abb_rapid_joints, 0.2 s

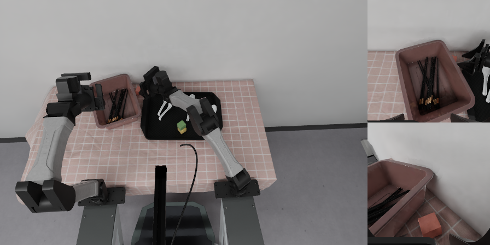R joints 32 154 122 12 -23 0, 556 129 47, 52 79 -32, 80 -59 -14, 64. L joints 0 71 72 -41 1 0, 335 294 250, 76 -2 -65, -1 -100 2, 73. Camera -171 -49 979, 48 -3 -88, -6 -100 0
T_ROB_R: MoveAbsJ [31.8,154.1,122.0,11.8,-23.0,0.1], vmax, fine, tool0;
T_ROB_R: g_MoveTo 63.8;
T_ROB_L: MoveAbsJ [-0.2,71.3,71.7,-41.2,1.0,-0.2], vmax, fine, tool0;
T_ROB_L: g_MoveTo 73.0;

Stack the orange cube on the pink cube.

T_ROB_R: MoveAbsJ [31.7,154.4,122.3,11.6,-23.0,0.0], vmax, fine, tool0;
T_ROB_R: g_MoveTo 63.7;
T_ROB_L: g_MoveTo 73.7;
